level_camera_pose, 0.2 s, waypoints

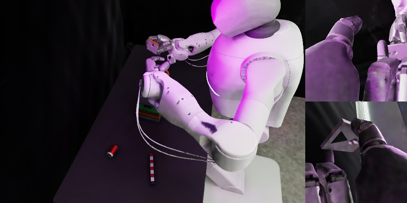R 1 675 995, -45 -10 -89, 86 23 -46, 46, tips -53 -66 202, -51 -124 202, -28 -77 98, -6 -78 91, 12 -85 82. L 60 609 816, 67 22 71, -72 42 55, 38, tips -50 73 197, -48 120 197, -26 79 99, -6 81 93, 13 87 83. Camera 994, 0 72 69, 100 0 0
R500669499455490411586523454046t500500500i500500500m500500500r500500500l500500500 L515652454567522571428542555038t500500500i500500500m500500500r500500500l500500500

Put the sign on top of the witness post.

R500669499455489411586523454040t500501500 L510650452563542565423533554040t500501500
